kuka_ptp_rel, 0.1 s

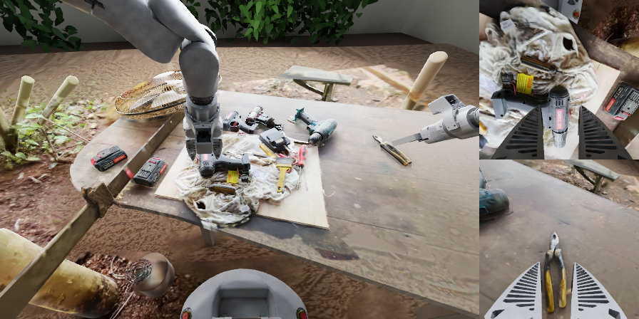R joints 67 -69 -152 -60 86 -20 28, 632 -622 73, 58 2 -82, 21 -97 12, 58. L joints -82 27 141 -113 -4 -10 -54, 499 134 122, 22 12 -97, -16 98 8, 67. Base. Head 0 45. Camera 47 24 559, 70 0 -71, 0 -100 0

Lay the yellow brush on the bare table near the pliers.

R: PTP_REL {A1 0.00, A2 0.47, A3 0.00, A4 -0.29, A5 -0.82, A6 0.48, A7 0.56}
R: GRIP(58.6)
L: GRIP(68.7)
